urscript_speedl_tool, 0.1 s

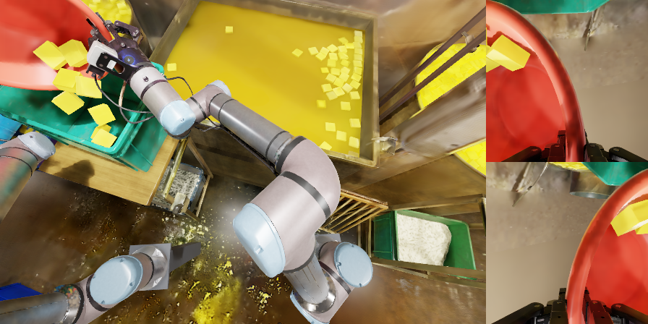R -338 329 465, -65 -25 71, -75 10 -65, 19. L -636 327 360, 8 -25 97, -99 -10 6, 18. Camera 953, 2 94 34, 100 -3 0

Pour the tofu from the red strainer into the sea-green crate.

speedl(in_tool([-0.019, 0.004, -0.015, -0.03, -0.10, -0.01]), a=5) # right
rq_move(254) # right
speedl(in_tool([-0.023, -0.007, -0.017, -0.01, -0.08, 0.01]), a=5) # left
rq_move(255) # left
